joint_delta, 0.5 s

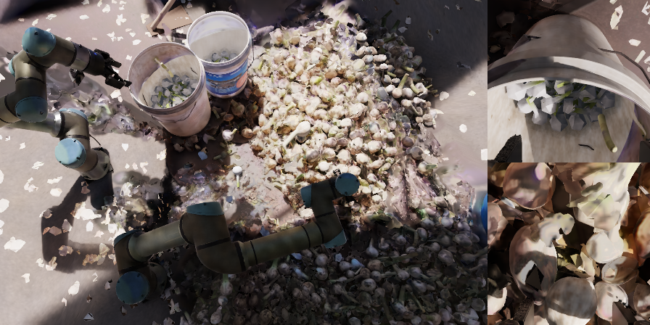R joints 74 -34 39 -114 -86 -4, 927 -404 150, 32 0 -95, 16 99 5, 62. L joints 72 -126 111 -103 -83 -14, 374 361 426, 48 -2 -88, 3 100 -1, 88. Camera 448 -375 1352, 14 23 -96, 86 -52 0

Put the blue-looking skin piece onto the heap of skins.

R491370641512488562487
